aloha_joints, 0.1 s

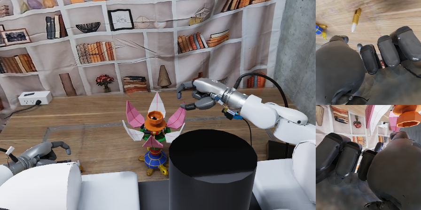R joints -55 -66 -18 -122 -8 8 -1, 510 -79 294, 20 71 -68, -90 -14 -41, 23, tips -31 -155 226, -28 -184 226, -7 -148 128, 12 -151 122, 32 -151 116. L joints 84 63 -4 -90 3 -26 -2, 470 331 101, 18 -67 -72, 97 24 2, 27, tips -41 150 230, -41 186 231, -12 147 136, 10 150 133, 29 151 125. Camera -204 71 813, 80 -8 -59, -10 -99 0
[1.458, 1.101, -0.063, -1.565, 0.055, -0.447, -0.032, 0.28, -0.041, 0.150, 0.230, -0.041, 0.186, 0.231, -0.012, 0.147, 0.136, 0.010, 0.150, 0.133, 0.029, 0.151, 0.125, -0.952, -1.155, -0.308, -2.131, -0.140, 0.132, -0.009, 0.24, -0.031, -0.155, 0.226, -0.028, -0.184, 0.226, -0.007, -0.148, 0.128, 0.012, -0.151, 0.122, 0.032, -0.151, 0.116]

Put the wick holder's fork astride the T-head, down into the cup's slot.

[1.443, 1.078, -0.042, -1.530, 0.056, -0.456, -0.024, 0.30, -0.041, 0.150, 0.230, -0.041, 0.186, 0.231, -0.012, 0.147, 0.136, 0.010, 0.149, 0.133, 0.029, 0.151, 0.125, -0.952, -1.155, -0.308, -2.131, -0.140, 0.132, -0.009, 0.25, -0.031, -0.156, 0.225, -0.028, -0.184, 0.226, -0.007, -0.148, 0.128, 0.012, -0.151, 0.122, 0.032, -0.151, 0.116]
